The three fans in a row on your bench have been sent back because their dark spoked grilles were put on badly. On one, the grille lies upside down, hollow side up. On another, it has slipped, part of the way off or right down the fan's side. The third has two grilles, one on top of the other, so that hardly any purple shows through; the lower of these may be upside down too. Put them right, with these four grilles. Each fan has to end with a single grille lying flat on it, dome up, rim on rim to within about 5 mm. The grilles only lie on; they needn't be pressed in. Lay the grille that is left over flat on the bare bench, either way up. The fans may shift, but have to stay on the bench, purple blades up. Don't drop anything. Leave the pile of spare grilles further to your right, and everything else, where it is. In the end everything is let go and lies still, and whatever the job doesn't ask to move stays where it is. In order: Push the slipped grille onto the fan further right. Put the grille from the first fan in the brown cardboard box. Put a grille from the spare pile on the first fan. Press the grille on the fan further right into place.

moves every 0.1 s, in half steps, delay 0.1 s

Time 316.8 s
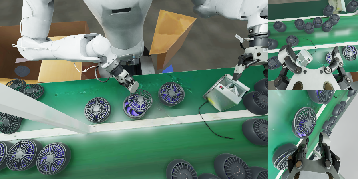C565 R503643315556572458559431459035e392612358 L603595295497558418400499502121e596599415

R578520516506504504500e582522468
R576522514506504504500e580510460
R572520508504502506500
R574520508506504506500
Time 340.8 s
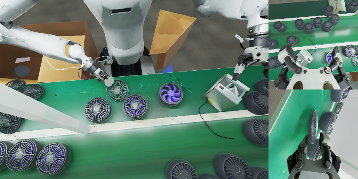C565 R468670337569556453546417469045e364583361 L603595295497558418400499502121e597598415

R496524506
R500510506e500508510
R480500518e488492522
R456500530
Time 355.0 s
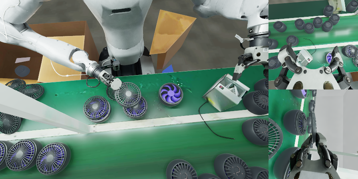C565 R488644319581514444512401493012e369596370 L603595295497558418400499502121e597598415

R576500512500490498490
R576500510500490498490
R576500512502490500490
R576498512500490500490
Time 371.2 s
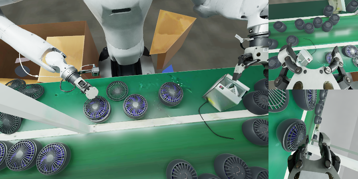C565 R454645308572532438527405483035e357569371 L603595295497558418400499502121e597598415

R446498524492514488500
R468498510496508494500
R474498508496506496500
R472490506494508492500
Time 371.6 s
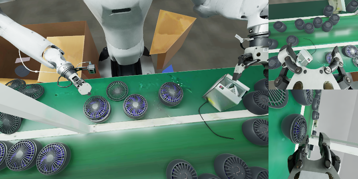C565 R445644313569523431518403486035e356567373 L603595295497558418400499502121e597598415

R470496508494508494500
R476496504494506494500
R480496502496506496500
R484494500496506496500
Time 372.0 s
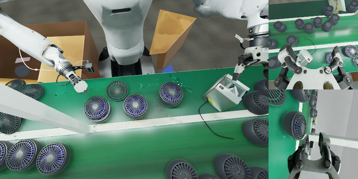C565 R441644315567518428513402487035e356567374 L603595295497558418400499502121e597598415

R488492500496504496500
R488496498
R488494498496504498500
R486492498496504496500
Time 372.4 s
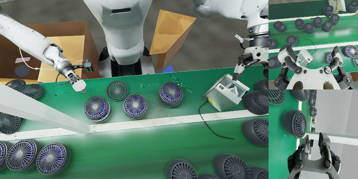C565 R439643316565516426511401488035e356567374 L603595295497558418400499502121e597598415

R490494498
R494496494
R496494494
R496494494
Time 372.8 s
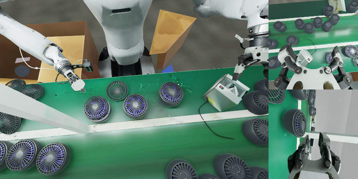C565 R438643317565515426510401488035e356567374 L603595295497558418400499502121e597598415

R496494492
R496494492
R496494494
R498496494
R500498496
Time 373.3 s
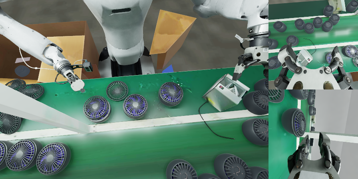C565 R438643316565515426510401489035e356567374 L603595295497558418400499502121e597598415

hold
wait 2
R498528498498496500500
R494558498498494500500
R494566500500492500500
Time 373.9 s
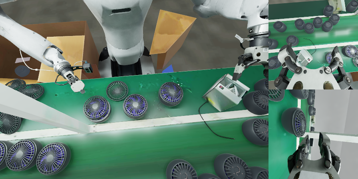C565 R437648315567513427510401491035e357571373 L603595295497558418400499502121e597598415

R502564500
R504564496
R512540494
R516516492
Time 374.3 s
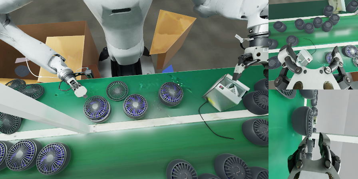C565 R437658314568513428510401491035e360579371 L603595295497558418400499502121e597598415

R518502488
R518500484e502510508
R516500486e502510510
R508502494
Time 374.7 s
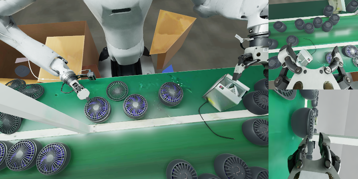C565 R440658311568513428510401491035e361581370 L603595295497558418400499502121e597598415

R504504500
R502504502
R488468516
R476432530
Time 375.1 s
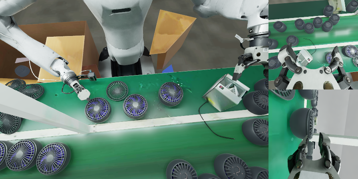C565 R440656312568513428509401491035e359578372 L603595295497558418400499502121e597598415

R470410530
R474406526
R486444514
R494484506
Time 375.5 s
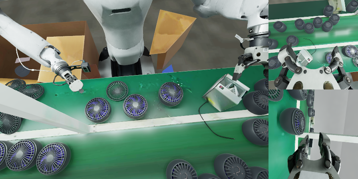C565 R436641316568513428509401491035e356566375 L603595295497558418400499502121e597598415

hold
hold
hold
R492478512500500500540
R482458520500500500540
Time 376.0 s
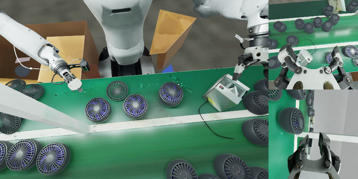C565 R436639316568513428510401491041e355562376 L603595295497558418400499502121e597598415

R476448522502500500540
R476448524502500502540
R486468514500500502540
R494490506500500500527
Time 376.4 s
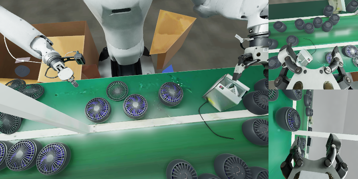C565 R432629321568514428510401491109e354551378 L603595295497558418400499502121e597598415

R500498502500500500512
R500500502
hold
hold
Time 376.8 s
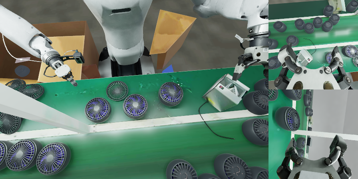C565 R432629321568514428510401491120e354550378 L603595295497558418400499502121e597598415

hold
hold
hold
hold
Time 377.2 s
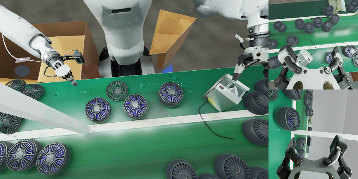C565 R432629321568514428510401491120e354550378 L603595295497558418400499502121e597598415

hold
hold
hold
hold
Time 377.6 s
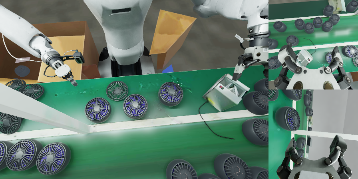C565 R432629321568514428510401491120e354550378 L603595295497558418400499502121e597598415

hold
hold
hold
hold
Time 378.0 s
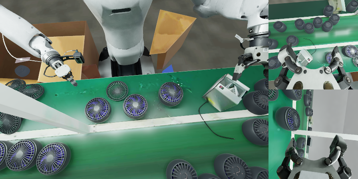C565 R432629321568514428510401491120e354550378 L603595295497558418400499502121e597598415

done
